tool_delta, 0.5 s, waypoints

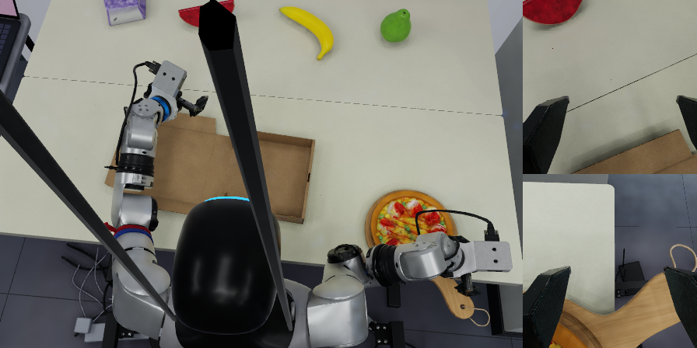R 402 873 184, 69 72 -8, -9 -3 -100, 69. L -157 832 567, 40 52 76, 86 7 -50, 82. Camera 927, 0 91 40, 100 0 0

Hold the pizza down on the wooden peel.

R503497499502501501501 L507503500500501501500
